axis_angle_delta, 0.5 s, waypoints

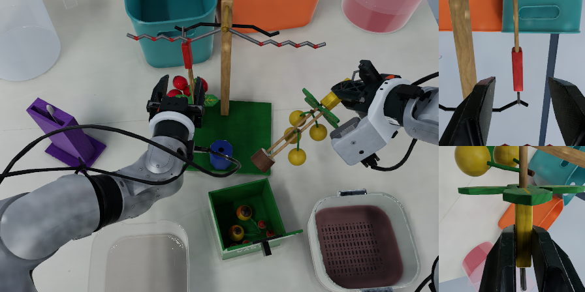R 384 -234 221, 66 35 -66, 36 63 69, 12. L 451 -6 185, 97 -17 -19, 18 98 1, 45. Camera 80 -32 682, 45 -4 -89, -9 -100 0

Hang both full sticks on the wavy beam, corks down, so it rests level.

right position: 0.7 -0.4 0.6; rotation: -0.89 -0.46 -0.03 23.8; gripper: 0.0
left position: 0.3 0.1 0.6; rotation: 0.16 -0.93 0.34 1.0; gripper: 4.5
